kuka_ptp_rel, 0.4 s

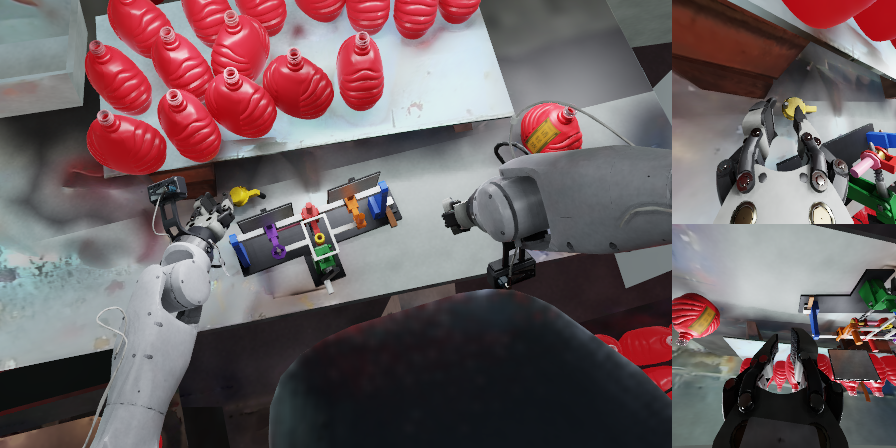R joints -120 68 100 -120 -110 -19 -9, 399 -239 207, 29 2 -96, -11 99 -1, 16. L joints 58 -70 -54 -64 29 5 -18, 587 155 50, 76 -36 -55, -9 -89 45, 22. Camera 163 35 1042, 31 -8 -95, -26 -97 0

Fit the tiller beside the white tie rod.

R: GRIP(17.3)
L: PTP_REL {A1 -1.61, A2 -1.52, A3 0.38, A4 3.50, A5 0.26, A6 -1.21, A7 0.62}
L: GRIP(22.9)
